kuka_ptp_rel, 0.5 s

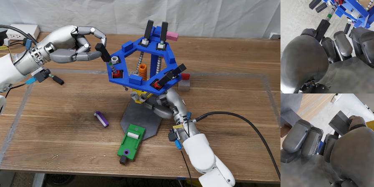R joints -64 -20 -22 -101 -9 12 -6, 526 21 167, 27 95 -17, -96 27 0, 31, tips -31 -146 235, -29 -189 237, -7 -141 131, 15 -145 126, 32 -144 124. L joints 42 55 16 -96 -45 -28 -39, 479 130 412, -27 -95 -17, 94 -30 15, 15, tips -46 149 235, -45 171 235, -18 134 146, 1 139 144, 16 150 121. Camera 2 10 853, 61 3 -79, 5 -100 1

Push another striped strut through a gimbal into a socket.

R: GRIP(0.0)
L: PTP_REL {A1 0.23, A2 -3.23, A3 1.35, A4 3.23, A5 0.31, A6 -3.25, A7 -1.07}
L: GRIP(0.0)
